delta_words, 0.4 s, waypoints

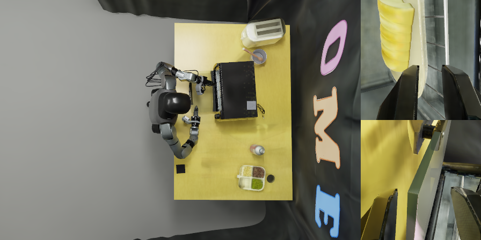R 152 1944 108, 9 26 96, 3 -96 26, 35. L 254 1875 258, 87 46 -19, -46 89 8, 14. Camera 1988, 2 100 2, 100 -2 0

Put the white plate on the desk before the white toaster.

R left 1 down 1 tipaway 0 close 1 L right 23 down 4 near 10 tipaway 1 ccw 13 tipleft 6 open 1
